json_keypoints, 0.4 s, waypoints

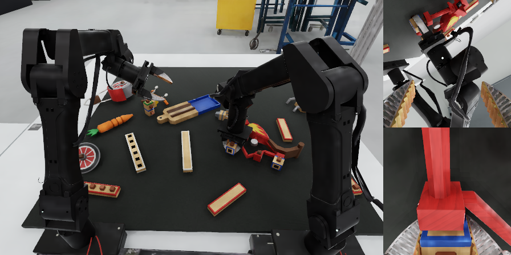R 321 -118 30, 0 0 -100, -46 -89 0, 31. L 398 120 217, -6 -89 -45, 78 -33 54, 59. Camera -195 -3 566, 75 4 -66, 4 -100 -1
{"right": {"points": [321.9, -118.1, 149.8, 333.1, -95.2, 29.8, 309.6, -140.6, 29.8]}, "left": {"points": [405.1, 227.0, 271.4, 428.6, 107.3, 238.3, 366.9, 133.1, 195.9]}}

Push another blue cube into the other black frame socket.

{"right": {"points": [327.7, -117.0, 152.8, 334.0, -109.6, 32.7, 324.7, -127.4, 32.8]}, "left": {"points": [405.1, 226.9, 271.7, 428.5, 107.3, 238.5, 367.3, 133.0, 196.2]}}
